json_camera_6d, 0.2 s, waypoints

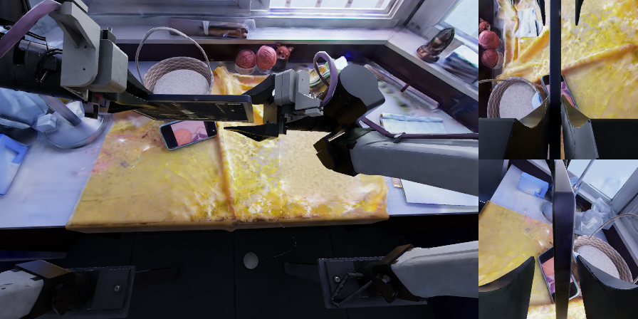R -17 -87 387, -99 -4 -11, 4 -100 1, 48. L -147 -99 338, 81 5 58, -5 100 -1, 10. Camera 549, 2 -45 -89
{"right": {"position": [-0.017, -0.087, 0.387], "rotation": [0.106, -0.003, -0.994, 0.041, -0.999, 0.007], "gripper": 0.048}, "left": {"position": [-0.147, -0.099, 0.338], "rotation": [0.583, 0.017, -0.812, -0.049, 0.999, -0.014], "gripper": 0.010}}

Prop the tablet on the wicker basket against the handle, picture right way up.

{"right": {"position": [-0.027, -0.091, 0.384], "rotation": [0.106, 0.011, -0.994, 0.047, -0.999, -0.006], "gripper": 0.048}, "left": {"position": [-0.147, -0.099, 0.338], "rotation": [0.583, 0.017, -0.812, -0.049, 0.999, -0.014], "gripper": 0.000}}
